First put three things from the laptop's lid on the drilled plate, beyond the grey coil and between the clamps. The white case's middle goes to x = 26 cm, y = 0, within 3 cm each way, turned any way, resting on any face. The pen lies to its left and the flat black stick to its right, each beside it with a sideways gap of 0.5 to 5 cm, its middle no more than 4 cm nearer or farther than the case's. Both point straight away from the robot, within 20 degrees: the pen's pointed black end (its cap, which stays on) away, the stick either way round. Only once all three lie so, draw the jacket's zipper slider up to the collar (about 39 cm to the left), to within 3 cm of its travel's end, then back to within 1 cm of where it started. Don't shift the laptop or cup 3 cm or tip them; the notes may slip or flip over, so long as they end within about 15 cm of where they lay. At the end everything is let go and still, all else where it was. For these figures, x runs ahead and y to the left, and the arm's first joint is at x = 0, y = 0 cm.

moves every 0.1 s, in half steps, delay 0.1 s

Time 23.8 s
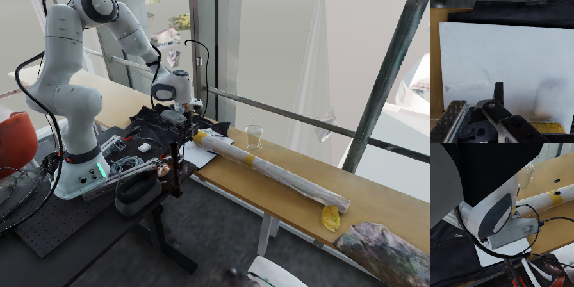C537 R462698516500600502418499557073e390545497

R641564488513492496500
R628576498510494497500
R612586506510494497500
R580588519506494501500
R554586530504494501500
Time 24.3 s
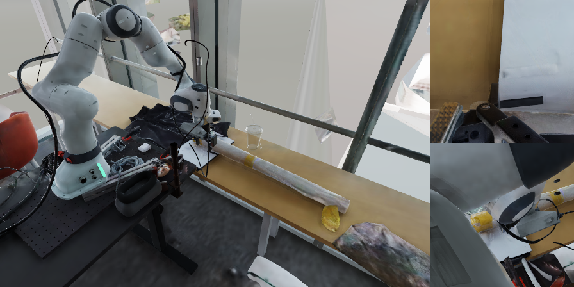C537 R483711511503600508417498556076e406558501

R536566533
R526548532
R523522525
R522506519
R518494513
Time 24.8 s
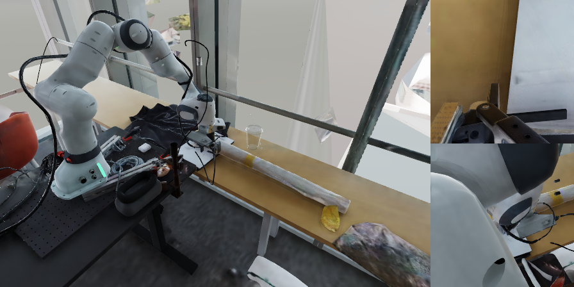C537 R486721514502600507416498555076e412568504

R517490510
R515490510
R513490510
R509492509
R505494507
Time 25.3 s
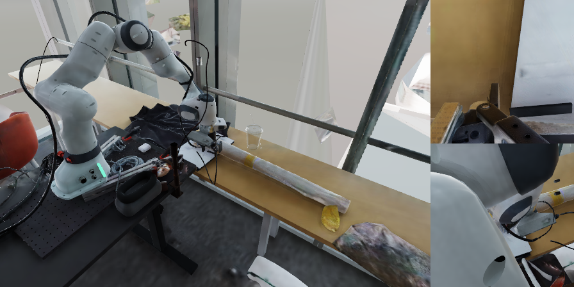C537 R488720515503600508416498554076e412568504

R499496504
hold
hold
hold
hold
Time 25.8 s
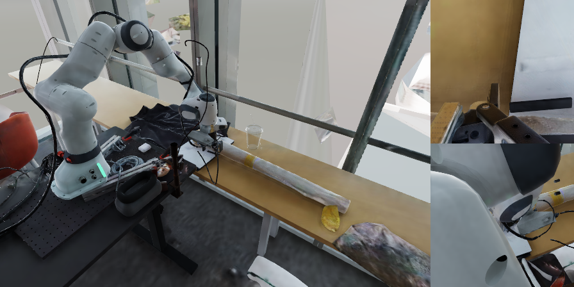C537 R488720516502600509416497554076e413568504

hold
R503502506497504504500
R508508515495508507500
R510514516495508505500
R512522512492506503500
R509528505490502501500
